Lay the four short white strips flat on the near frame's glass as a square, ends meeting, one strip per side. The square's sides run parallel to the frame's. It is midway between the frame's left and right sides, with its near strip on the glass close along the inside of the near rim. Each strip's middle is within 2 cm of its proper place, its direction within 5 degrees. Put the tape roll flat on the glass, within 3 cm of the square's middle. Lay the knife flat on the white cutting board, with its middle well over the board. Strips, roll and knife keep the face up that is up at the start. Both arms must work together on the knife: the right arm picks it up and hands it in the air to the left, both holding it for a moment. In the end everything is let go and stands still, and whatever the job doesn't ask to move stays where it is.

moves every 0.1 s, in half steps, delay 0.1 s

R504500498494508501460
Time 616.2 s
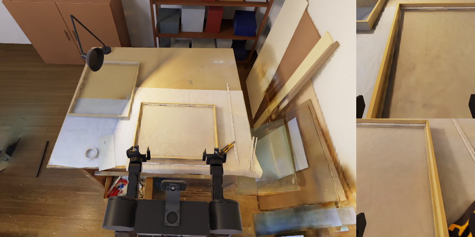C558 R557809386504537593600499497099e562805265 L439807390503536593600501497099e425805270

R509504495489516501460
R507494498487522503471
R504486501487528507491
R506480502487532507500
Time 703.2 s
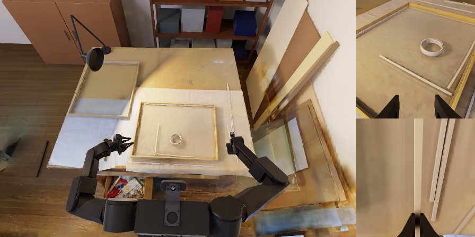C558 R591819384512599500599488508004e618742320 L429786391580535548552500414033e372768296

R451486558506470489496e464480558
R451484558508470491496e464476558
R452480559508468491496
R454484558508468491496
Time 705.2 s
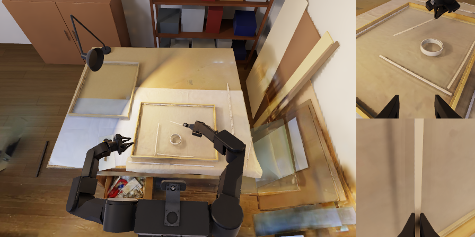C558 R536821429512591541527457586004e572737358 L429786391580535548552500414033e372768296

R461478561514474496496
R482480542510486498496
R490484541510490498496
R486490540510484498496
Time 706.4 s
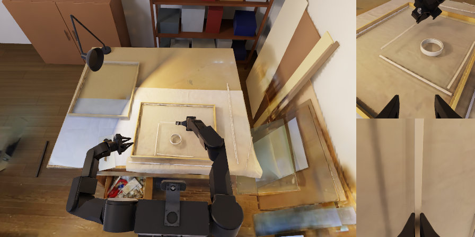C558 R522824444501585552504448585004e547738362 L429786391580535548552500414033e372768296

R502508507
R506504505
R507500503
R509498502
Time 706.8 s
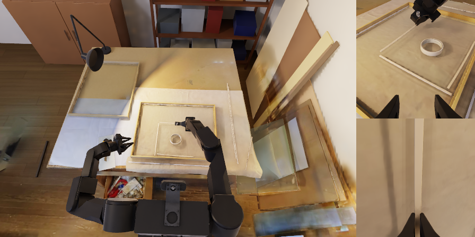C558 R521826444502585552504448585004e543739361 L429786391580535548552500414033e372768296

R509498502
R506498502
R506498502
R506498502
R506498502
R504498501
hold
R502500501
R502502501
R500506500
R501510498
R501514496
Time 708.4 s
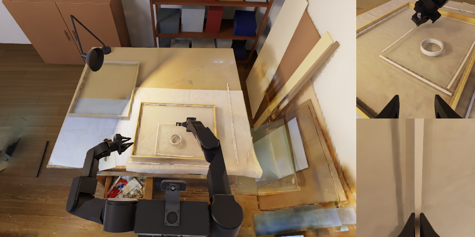C558 R524828444502585552504448585004e543740361 L429786391580535548552500414033e372768296

R490508497
R490504497498500499516
R493504497498500499516
R491502498500500500513
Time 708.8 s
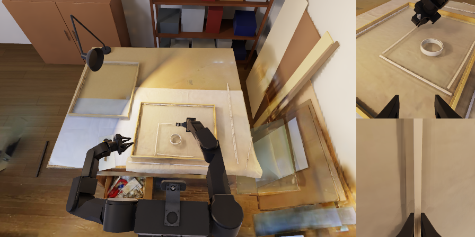C558 R523828444503585552504447585011e542741361 L429786391580535548552500414033e372768296

R491506492
R491508492
R492508494
R492508494
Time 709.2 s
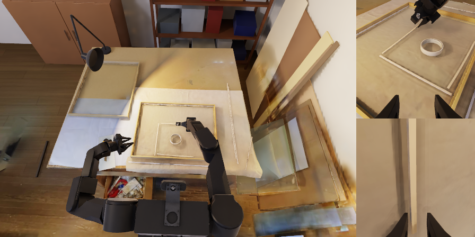C558 R523828445503585553505447585018e541741361 L429786391580535548552500414033e372768296

R491508492
R492508494
R493496484
R493484474
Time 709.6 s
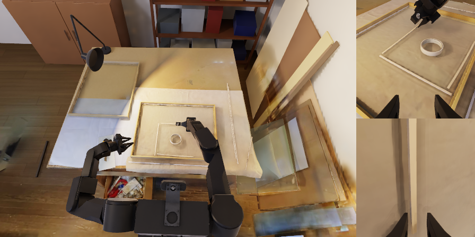C558 R523828444505585553504447585018e543741361 L429786391580535548552500414033e372768296

R487464459497496507500
R485444457499496507500
R470436458501494508500
R461426466505496507500
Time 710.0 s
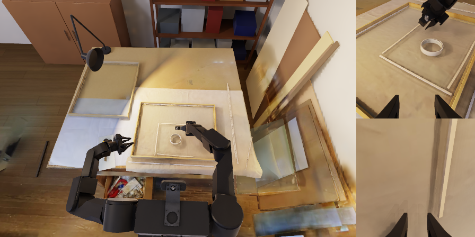C558 R523826434506587549504451587019e556739361 L429786391580535548552500414033e372768296

R454438465494496508481
R453454457480496509481
R465462464478502505493e507490501
R464464468481502505500e502496501
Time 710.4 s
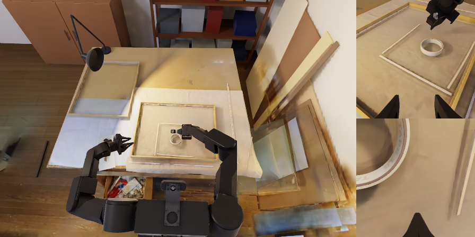C558 R515822422504592538502462592000e562736360 L429786391580535548552500414033e372768296

R458472463478504508500
R454484452475500506500
R451486453475500506500
R454488452475500506500
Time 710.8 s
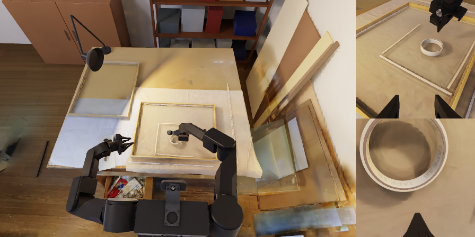C558 R508819412503598520504480598000e561736361 L429786391580535548552500414033e372768296

R460490455475502506500
R461490456473504504500
R463492457475504503500
R464492458475504503500
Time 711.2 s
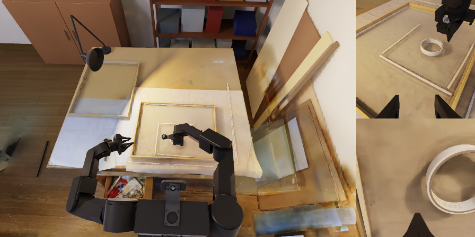C558 R500819399501600498503502600000e557738361 L429786391580535548552500414033e372768296

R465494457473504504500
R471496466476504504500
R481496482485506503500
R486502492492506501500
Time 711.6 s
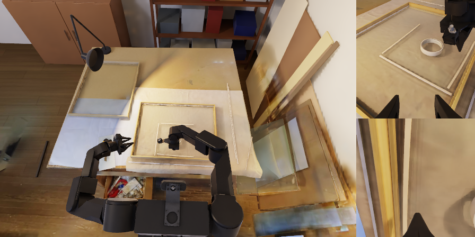C558 R493820388500598479502521598000e552741360 L429786391580535548552500414033e372768296

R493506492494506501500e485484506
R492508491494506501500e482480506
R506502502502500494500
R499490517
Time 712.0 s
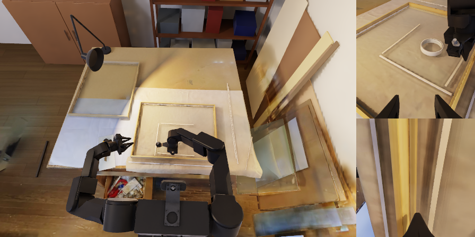C558 R491824382499596472504528596000e549742360 L429786391580535548552500414033e372768296

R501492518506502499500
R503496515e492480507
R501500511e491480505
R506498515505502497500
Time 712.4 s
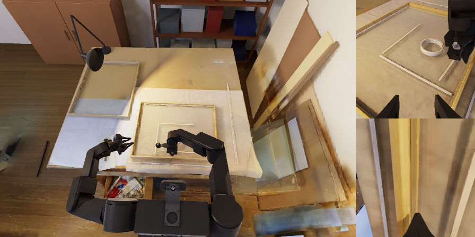C558 R490826381499596472503528596000e548742360 L429786391580535548552500414033e372768296

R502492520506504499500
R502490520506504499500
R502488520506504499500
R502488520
